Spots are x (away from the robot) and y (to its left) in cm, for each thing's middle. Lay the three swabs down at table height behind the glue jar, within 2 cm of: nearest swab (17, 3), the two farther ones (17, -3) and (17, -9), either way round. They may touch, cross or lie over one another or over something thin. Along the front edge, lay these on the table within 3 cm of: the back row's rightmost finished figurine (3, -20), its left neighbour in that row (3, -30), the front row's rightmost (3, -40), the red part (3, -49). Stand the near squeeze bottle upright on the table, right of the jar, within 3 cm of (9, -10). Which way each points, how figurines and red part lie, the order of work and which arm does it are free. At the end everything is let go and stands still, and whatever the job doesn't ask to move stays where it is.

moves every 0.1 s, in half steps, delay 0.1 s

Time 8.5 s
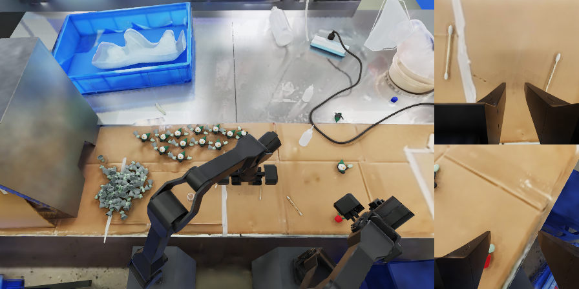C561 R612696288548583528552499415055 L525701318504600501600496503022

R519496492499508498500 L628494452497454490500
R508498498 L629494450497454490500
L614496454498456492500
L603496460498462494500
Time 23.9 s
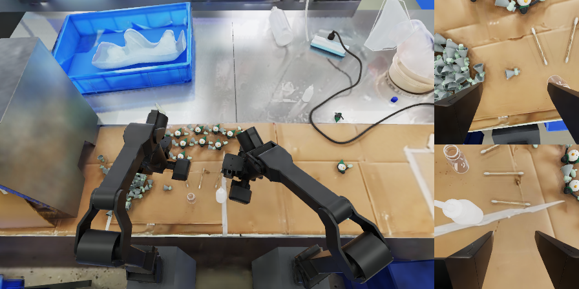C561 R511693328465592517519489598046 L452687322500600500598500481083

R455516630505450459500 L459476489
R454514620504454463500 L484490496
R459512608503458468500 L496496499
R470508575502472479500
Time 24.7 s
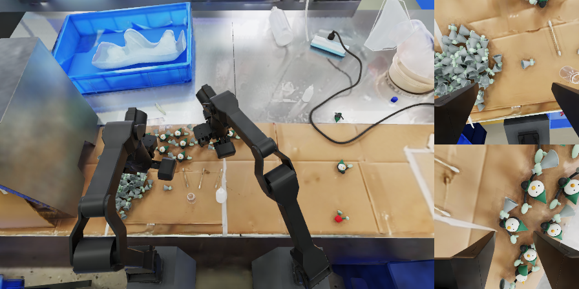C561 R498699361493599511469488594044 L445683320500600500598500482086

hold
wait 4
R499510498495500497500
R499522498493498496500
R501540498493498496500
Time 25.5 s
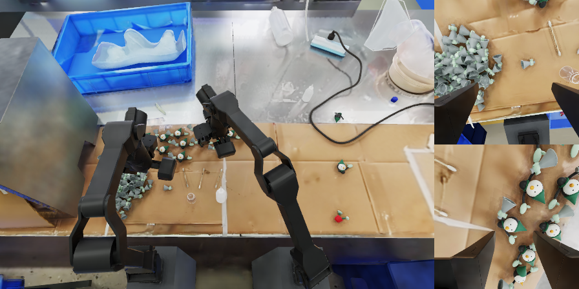C561 R498700361494599510469489595044 L445683320500600500598500481086

R502550499492498494500
R500544500494500495500
R499532502495500497500
R500518500498500499478
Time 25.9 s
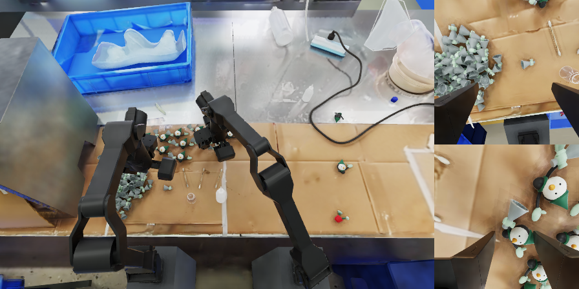C561 R498708361497600504468495595044 L445683320500600500598500481086

R502508501500500500478
R500504500500500500479
R500502500500500500483
R500496500500500500484
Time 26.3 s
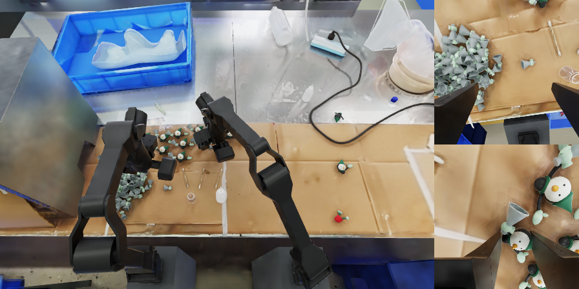C561 R498710361497600504468495595029 L445683320500600500598500481086

R502490499500500500485
R500468500505500503485
R501450502507500504490
R500448500507500504490
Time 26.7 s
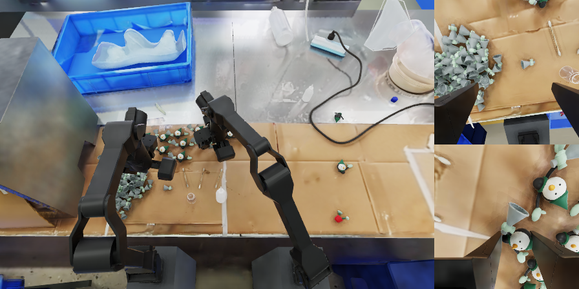C561 R498706361497600506468494595029 L445683320500600500598500481086

R500456500505500503490
R500478500
R500494500
hold
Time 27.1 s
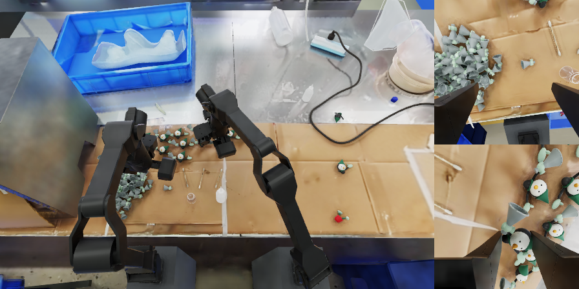C561 R498699361495600508468490594029 L445683320500600500598500481086

hold
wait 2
R512500490501506502490
R525502480500510500490
R555506455498518501490
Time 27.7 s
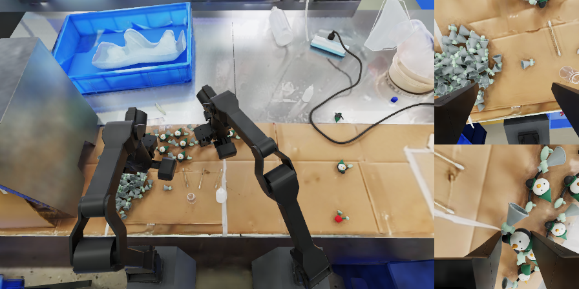C561 R500699360495600509470490595029 L445683320500600500598500481086

R578508431498524499490
R597508418498530501490
R602508408498534501490
R609510403498534499490
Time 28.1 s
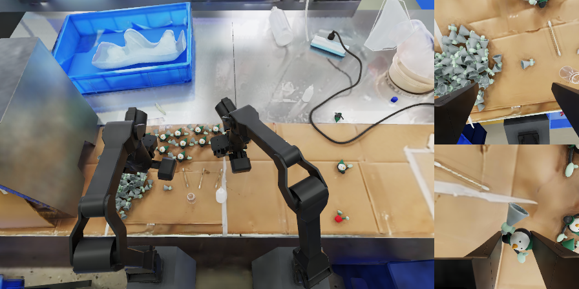C561 R516700346496600508487492599029 L445683320500600500598500481086

R609510403498534499490
R609510403498534499490
R609510403498536499490
R608508406498536501490
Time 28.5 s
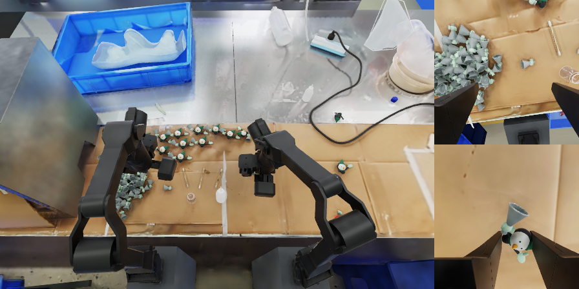C561 R538701326499600507511493599029 L445683320500600500598500481086

R605508405496534501490
R607510404496534499490
R607510404498534499490
R596514414498530501490
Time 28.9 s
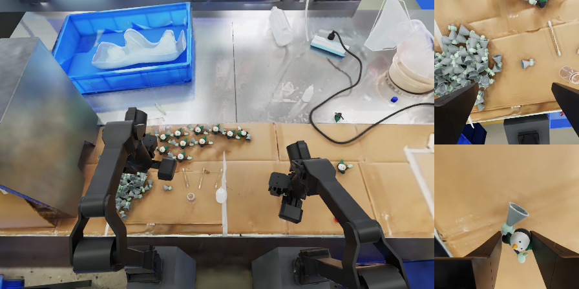C561 R560702307501600505536495593029 L445683320500600500598500481086

R584516423498526501490
R556522448498516501490
R535526469500510500490
R513522488
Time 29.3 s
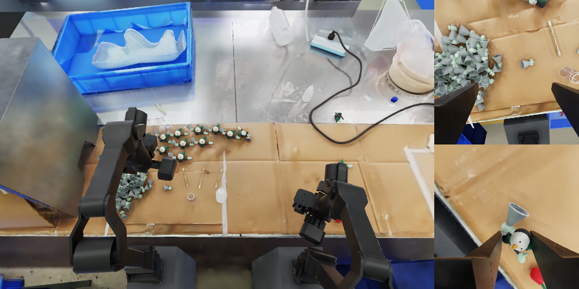C561 R575706294501600504550496587029 L445683320500600500598500481086

R503516495
R498510501
R500508500
R500504500498500501517
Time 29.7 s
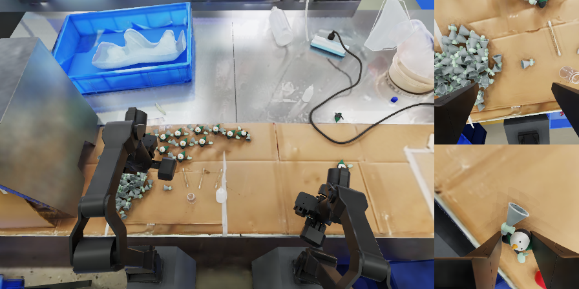C561 R576709293501600505551495586029 L445683320500600500598500481086

R499504498498500501517
R499502498500500500513
hold
hold
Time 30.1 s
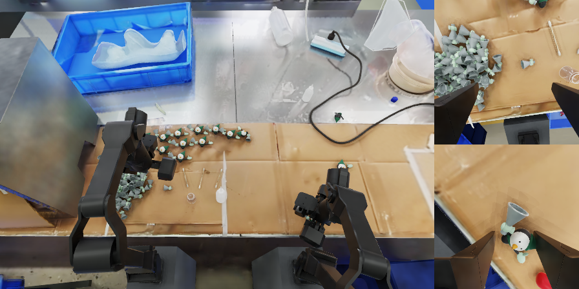C561 R576710293501600504551496586045 L445683320500600500598500481086

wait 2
R501488502
R501478502
R495460510
R487450514
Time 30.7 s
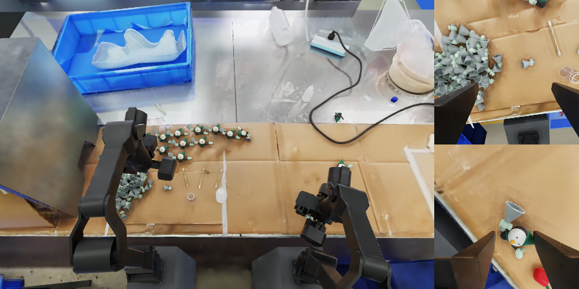C561 R576707293501600504551496586044 L445683320500600500598500481086

R465454544502494501500
R444466566504490501500
R421482594507488502500
R411492609507488502500
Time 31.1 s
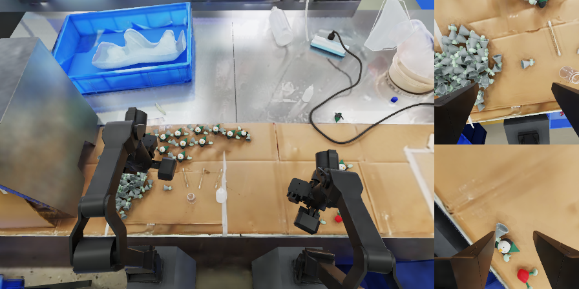C561 R567699303500600506546494589044 L445683320500600500598500481086

R405496617509486502500
R405498617509486502500
R405498615507484504500
R406498615507484504500
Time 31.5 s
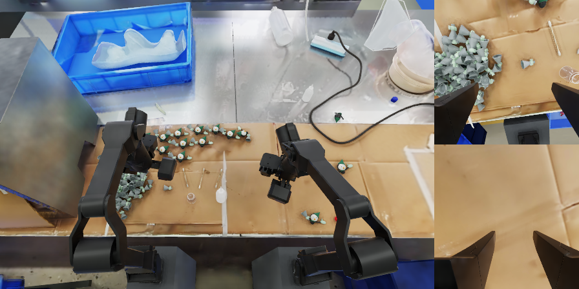C561 R548698327498599512537490592044 L445683320500600500598500481086

R405496615507484502500
R404498613507486502500
R406498615509486502500
R405498615507486502500
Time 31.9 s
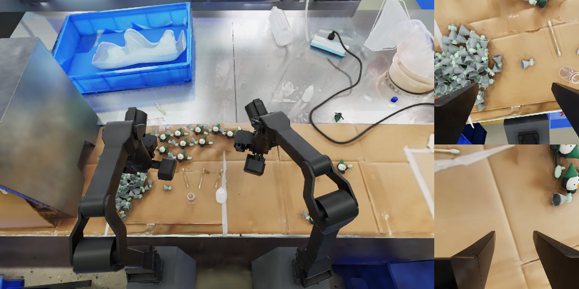C561 R529698350495599516527486595044 L445683320500600500598500481086

R412498607507486502500
R418500597507486502500
R441500569504490501500
R465500544502494499500
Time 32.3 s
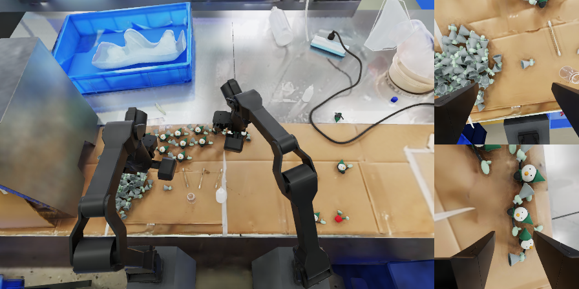C561 R512698370492598520518482597044 L445683320500600500598500481086

R485500519
R495502506
hold
hold
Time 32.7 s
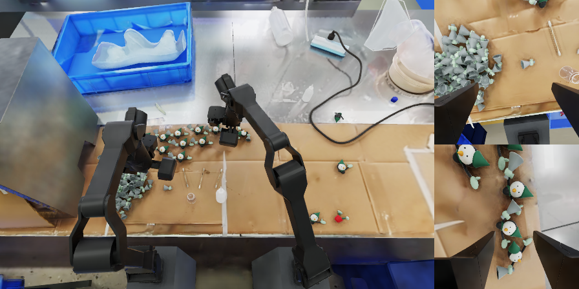C561 R509698374491598520516481597044 L445683320500600500598500481086

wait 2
R500512500498498499500
R502522499495498497500
R501538498493498496500
R501550498491498496500
R502544499493498498500
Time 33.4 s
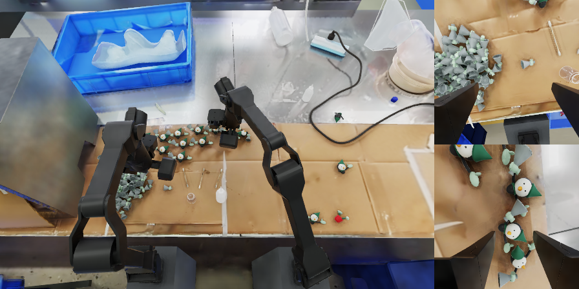C561 R509704374493598517515485598044 L445683320500600500598500481086

R500532500496500499500
R501516502498500499478
R500508500498500499478
R500502500500500500481
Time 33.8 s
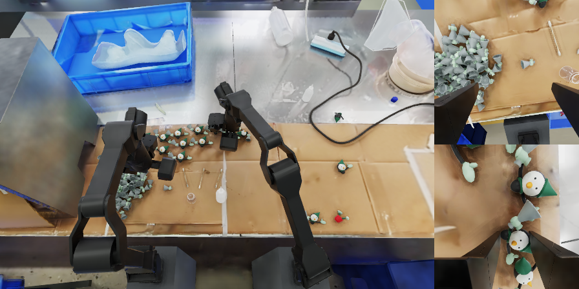C561 R510709374494599514514487598031 L445683320500600500598500481086

R500502500500500500483
R500496500500500500484
R499488498501500502485
R500468500505500503485
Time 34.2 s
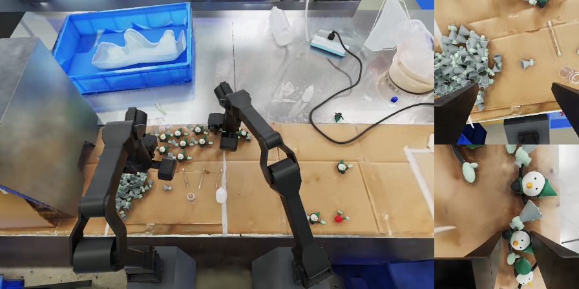C561 R510709374494599514514487598029 L445683320500600500598500481086

R500448500507500504490
R500448500507500504490
R500456500507500502490
R498478501
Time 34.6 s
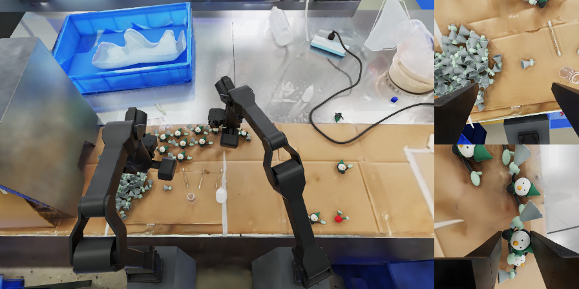C561 R509700374492598518515483598029 L445683320500600500598500481086

R500492500
hold
hold
hold
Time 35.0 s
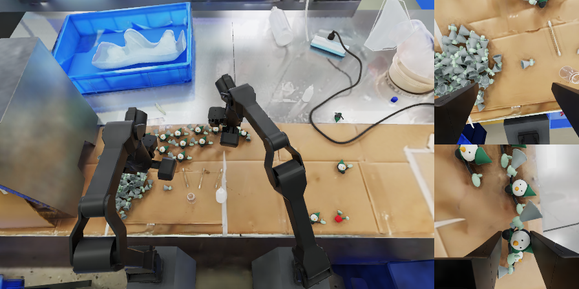C561 R509699374492598519515482597029 L445683320500600500598500481086

hold
R508500485
R516502468498502499490
R533504436
R548508407498504499490
R559510383498506501490
